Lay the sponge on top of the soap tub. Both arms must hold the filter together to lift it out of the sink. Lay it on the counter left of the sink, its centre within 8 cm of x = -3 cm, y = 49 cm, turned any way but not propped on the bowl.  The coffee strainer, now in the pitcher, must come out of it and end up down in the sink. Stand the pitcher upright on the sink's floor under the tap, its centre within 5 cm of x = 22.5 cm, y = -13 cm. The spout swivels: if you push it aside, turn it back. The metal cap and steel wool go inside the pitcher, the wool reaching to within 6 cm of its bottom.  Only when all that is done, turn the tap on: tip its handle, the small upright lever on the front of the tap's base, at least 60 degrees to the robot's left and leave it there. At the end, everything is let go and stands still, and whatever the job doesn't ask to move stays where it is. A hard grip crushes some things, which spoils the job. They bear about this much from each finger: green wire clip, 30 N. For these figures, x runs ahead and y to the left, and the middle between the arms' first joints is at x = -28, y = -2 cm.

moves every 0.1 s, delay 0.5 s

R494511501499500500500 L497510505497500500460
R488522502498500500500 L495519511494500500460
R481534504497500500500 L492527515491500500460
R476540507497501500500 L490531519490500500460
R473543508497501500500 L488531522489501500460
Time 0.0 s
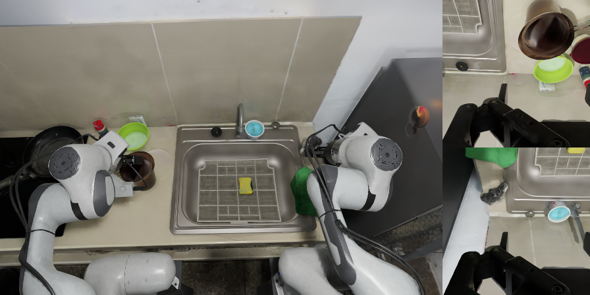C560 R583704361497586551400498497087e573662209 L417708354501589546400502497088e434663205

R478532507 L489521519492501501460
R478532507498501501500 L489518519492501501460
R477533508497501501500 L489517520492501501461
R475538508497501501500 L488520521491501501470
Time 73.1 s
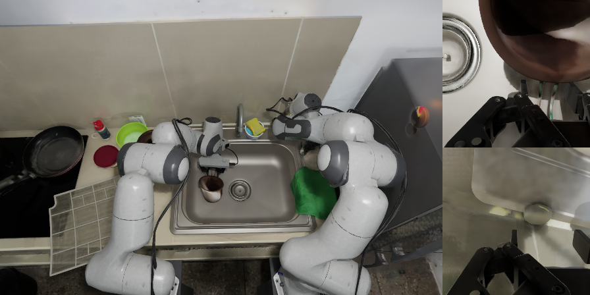C560 R573780446488591539405500470068e589659327 L487825389497593462400500508047e449680339

L500498499
L500498499
L500498499
L500486503
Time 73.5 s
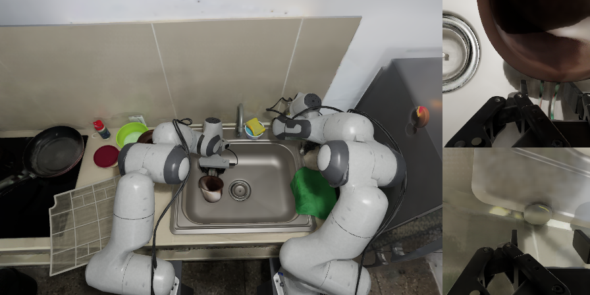C560 R573780446488591539405500470068e589659327 L487826390497592462400500508047e449681339

L501474508
L499453515501500500500
L498435520502500500500
L492423517505500501500
L487417511508500502500
L480417504510499504500
L473419496511499505500
L467421491512498507500
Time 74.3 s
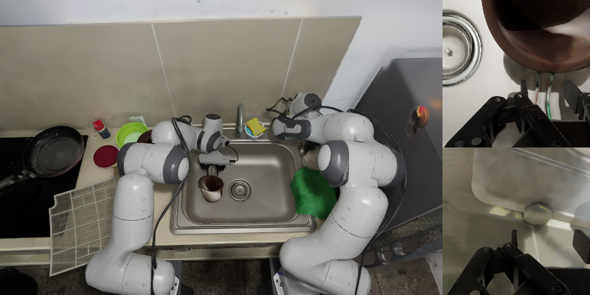C560 R573780446488591539405500470068e589659327 L487820393496593462400499508047e448678338

L464423490513498508500
L457427490513498509500
L452431491513498510500
L443440494512497511500
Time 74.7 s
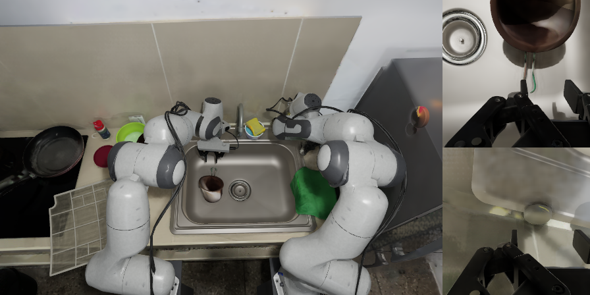C560 R573780446488591539405500470068e589659327 L485797400494595470400496508047e447666330

L436449496511497512500
L439464497509497511500
L447477496507497509500
L458487496505497507500
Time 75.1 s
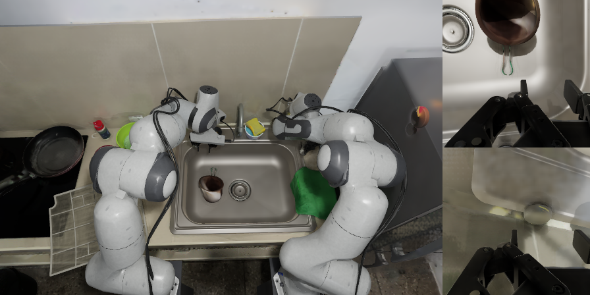C560 R573780446488591539405500470068e589659327 L476775402488598482401489507047e445653317

L467493496504498506500
L474496497503498505500
L479497497503499504500
L483497497503499503500
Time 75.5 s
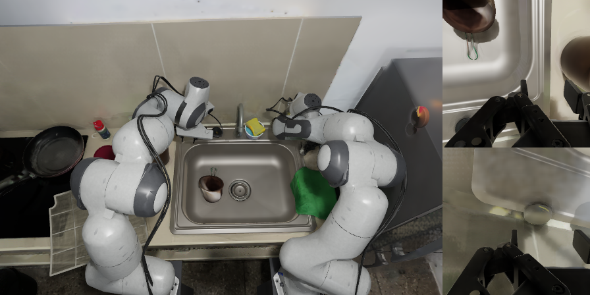C560 R573780446488591539405500470068e589659327 L459759405477597493403477503047e441645306

L485498496503499502500
L487498496503499502500
L487498496503499501500
L488498496503499501500
